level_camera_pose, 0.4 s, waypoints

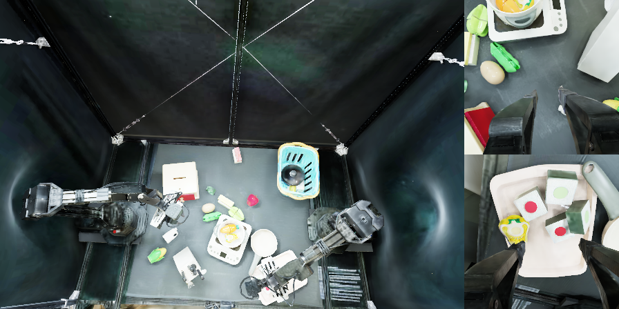R 213 1148 11, 4 100 -2, -33 3 94, 60. L -160 1079 230, 55 79 -27, -45 1 -90, 24. Camera 1236, 4 90 44, 100 -5 0
R553787253504600498467503594060 L460770308555579473455501410024

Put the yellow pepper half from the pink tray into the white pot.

R562792243505600492465509593061
